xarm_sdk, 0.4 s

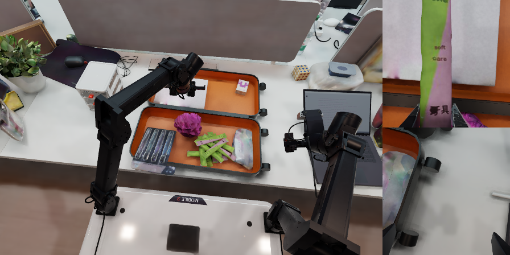R 252 -353 187, 56 10 -83, 17 -99 0, 88. L 447 75 156, 46 3 -89, 5 -100 -1, 23. Camera -139 -3 842, 52 4 -85, 10 -99 2
right.set_servo_cartesian([251.6, -353.2, 187.2, -179.8, -34.4, 9.7])
right.set_gripper_position(850)
left.set_servo_cartesian([447.0, 75.1, 156.1, -179.7, -27.6, 2.4])
left.set_gripper_position(226)

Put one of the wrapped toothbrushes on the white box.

right.set_servo_cartesian([251.6, -353.2, 187.2, -179.8, -34.4, 9.6])
left.set_servo_cartesian([493.2, 102.4, 165.1, -179.6, -29.1, -3.8])
left.set_gripper_position(0)
